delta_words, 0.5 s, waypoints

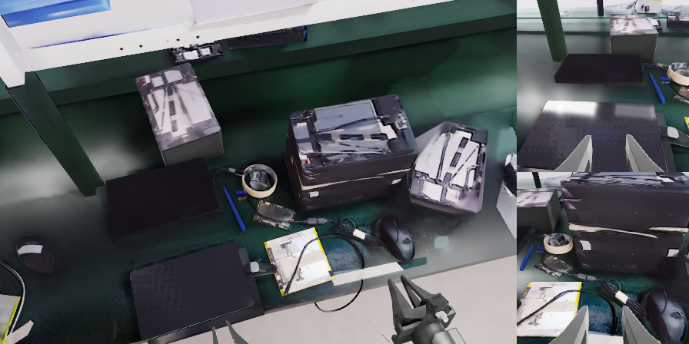R 253 802 231, -30 21 93, 95 0 30, 22. L -62 812 150, -38 21 90, 92 1 38, 23. Base. Camera 992, 0 87 50, 100 0 0

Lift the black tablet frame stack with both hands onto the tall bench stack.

R left 23 up 26 away 3 tipaway 2 ccw 1 tipleft 2 open 1 L right 16 up 36 away 16 tipaway 3 tipright 1 open 1
